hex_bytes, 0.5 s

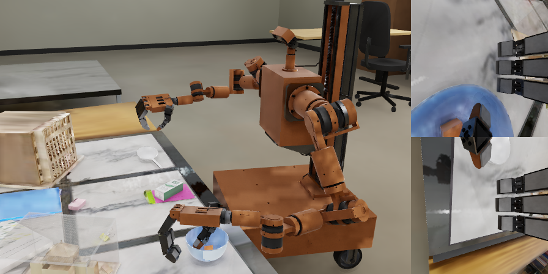R -288 737 2181, 4 98 20, 86 7 -51, 46, tips -135 -52 131, -145 -104 131, -122 -132 129, -101 -159 116. L -53 816 1152, 8 98 -18, -77 -5 -64, 47, tips -135 60 128, -142 114 127, -117 140 126, -92 164 115. Base. Camera 879, 0 34 94, 100 0 0

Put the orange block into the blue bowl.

800800800800800800995800800800800800800800800800800800800C2D5765137C68147F99E88008008008008008008008008008008008008018007FC
